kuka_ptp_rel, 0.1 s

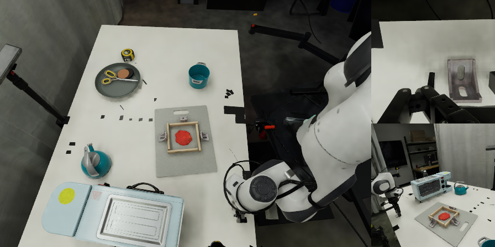R joints 41 27 -6 -144 10 172 33, 371 242 16, 0 0 -100, 12 99 0, 72. Camera 585 343 930, -4 -48 -88, -100 8 0

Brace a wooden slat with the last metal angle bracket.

PTP_REL {A1 -0.02, A2 -0.06, A3 0.01, A4 -0.07, A5 0.01, A6 0.02, A7 -0.02}
GRIP(71.7)
